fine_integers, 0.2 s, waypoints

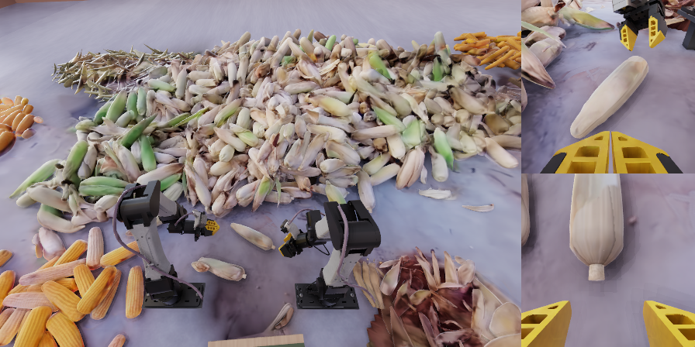R 197 -137 58, 8 73 -68, 80 -46 -39, 52. L 257 154 101, 7 -97 -24, -100 -7 1, 0. Camera -126 -64 943, 63 3 -77, 1 -100 -3
19702,-13737,5832,-21553,-10329,-5497,5235,25658,15383,10115,14474,-13343,11215,0

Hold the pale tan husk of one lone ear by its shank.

19555,-12794,5285,-21536,-10405,-5478,5166,25650,15406,10104,14470,-13356,11227,0
